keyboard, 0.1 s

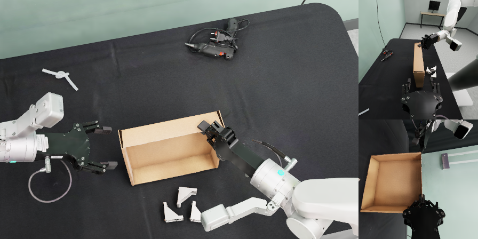R 48 776 302, -73 14 67, -3 -98 17, 1. L -140 787 266, 86 49 15, 22 -10 -97, 67. Camera 976, 0 92 38, 100 0 0

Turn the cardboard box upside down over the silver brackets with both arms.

R> x1
